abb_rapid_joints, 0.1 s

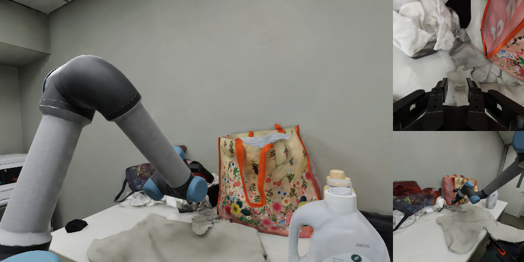R joints -184 -68 118 -174 -79 -15, 638 137 106, 57 15 -81, 25 -97 -1, 29. Camera -98 -435 440, 81 59 -3, 59 -81 -5
MoveAbsJ [-184.0,-68.5,118.4,-174.3,-79.0,-15.1], vmax, fine, tool0;
g_MoveTo 28.8;

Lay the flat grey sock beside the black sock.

MoveAbsJ [-185.8,-66.8,117.6,-175.8,-77.5,-17.1], vmax, fine, tool0;
g_MoveTo 28.3;
